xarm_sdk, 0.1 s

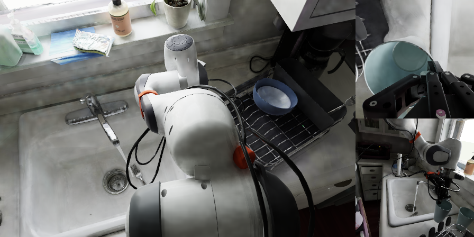R 452 -274 156, -4 -7 -100, 33 94 -8, 4. Camera 53 27 993, 41 -27 -87, -55 -83 0
arm.set_servo_cartesian([452.0, -273.9, 156.5, -175.4, -0.6, 160.9])
arm.set_gripper_position(36)

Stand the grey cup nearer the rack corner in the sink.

arm.set_servo_cartesian([441.2, -242.7, 162.7, -175.4, -0.4, 161.0])
arm.set_gripper_position(0)
